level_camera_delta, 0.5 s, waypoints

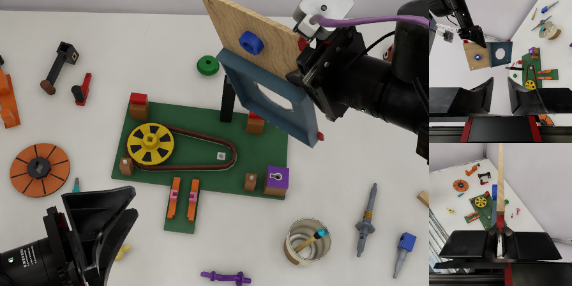R 123 463 331, -64 43 64, 60 -24 76, 6. L -80 500 160, 90 15 41, 0 94 -35, 36. Camera 863, 4 90 44, 100 -4 0

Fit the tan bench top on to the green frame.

R444494440475467525494 L500500500500500500499
